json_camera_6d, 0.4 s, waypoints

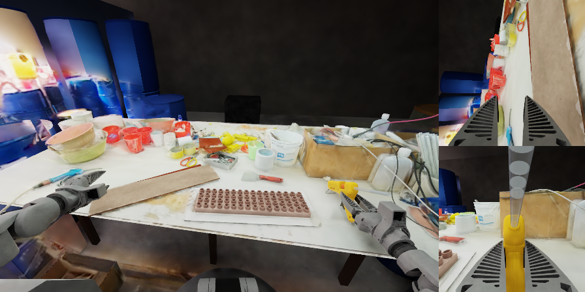R 525 202 720, 5 -37 93, 100 1 -5, 36. L -484 142 740, -8 -11 99, 16 98 12, 53. Base. Camera 592, -1 -89 -46
{"right": {"position": [0.525, 0.202, 0.720], "rotation": [-0.008, -0.930, -0.367, 0.999, 0.010, -0.048], "gripper": 0.036}, "left": {"position": [-0.484, 0.142, 0.740], "rotation": [0.983, -0.172, 0.058, 0.164, 0.979, 0.123], "gripper": 0.053}, "base": [0.000, 0.000, 0.000]}

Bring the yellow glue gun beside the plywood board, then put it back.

{"right": {"position": [0.522, 0.187, 0.717], "rotation": [-0.008, -0.931, -0.366, 0.999, 0.008, -0.044], "gripper": 0.000}, "left": {"position": [-0.484, 0.142, 0.740], "rotation": [0.983, -0.174, 0.057, 0.166, 0.979, 0.122], "gripper": 0.054}, "base": [0.000, 0.000, 0.000]}
